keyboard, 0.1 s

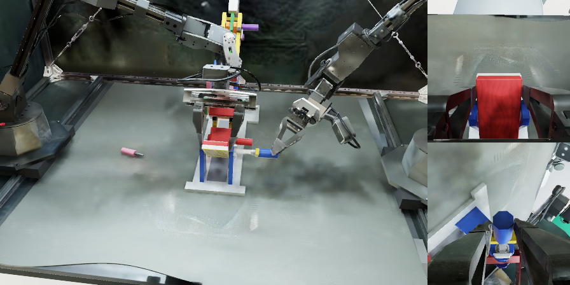R 128 499 706, -58 61 -53, -9 -70 -71, 18. L 5 477 695, -11 71 -70, -99 -1 14, 51. Camera 587, 0 56 83, 100 0 0

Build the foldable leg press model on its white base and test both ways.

R> a2 x7 L> x40
